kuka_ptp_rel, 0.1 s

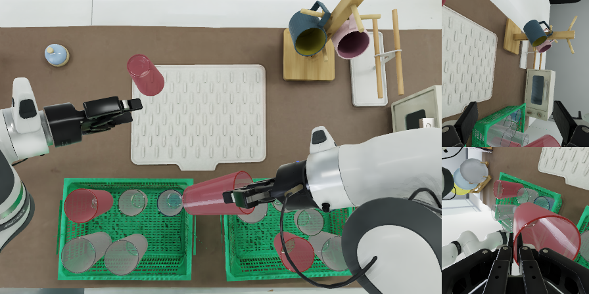R joints 10 -12 10 -119 55 107 -12, 419 -43 332, -16 76 -63, 19 -61 -77, 7. L joints -10 -4 -4 -121 -76 127 19, 593 148 288, 30 -83 -47, 9 -46 88, 87. Camera 453 -16 879, 11 -2 -99, -1 -100 2

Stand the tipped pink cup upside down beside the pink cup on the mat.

R: PTP_REL {A1 -0.14, A2 2.08, A3 -0.59, A4 0.94, A5 3.31, A6 -0.50, A7 -1.59}
R: GRIP(0.0)
L: PTP_REL {A1 0.02, A2 -0.90, A3 0.23, A4 -2.33, A5 -4.79, A6 -1.50, A7 3.27}
L: GRIP(87.2)
